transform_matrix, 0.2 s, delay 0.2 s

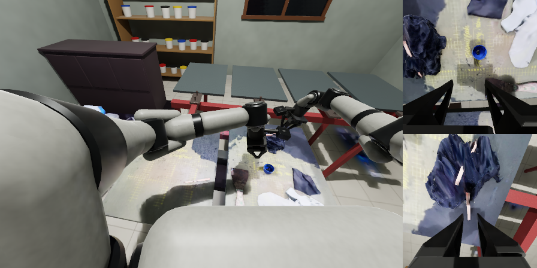R 583 -358 66, -2 22 -98, 100 7 0, 27. L 425 -172 89, -7 -29 -95, -97 23 0, 64. Base. Camera 65 58 553, 70 0 -72, 0 -100 0
right matrix: -0.071 0.997 -0.017 0.583 0.974 0.073 0.216 -0.358 0.217 -0.001 -0.976 0.066; gripper: 0.027
left matrix: -0.221 -0.973 -0.067 0.425 -0.929 0.231 -0.291 -0.172 0.298 -0.002 -0.954 0.089; gripper: 0.064
base: 0.000 0.000 0.000

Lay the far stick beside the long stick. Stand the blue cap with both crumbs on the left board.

right matrix: -0.066 0.997 -0.029 0.580 0.976 0.070 0.205 -0.363 0.207 -0.015 -0.978 0.065; gripper: 0.028
left matrix: -0.236 -0.970 -0.063 0.387 -0.936 0.245 -0.253 -0.227 0.261 -0.001 -0.965 0.080; gripper: 0.065
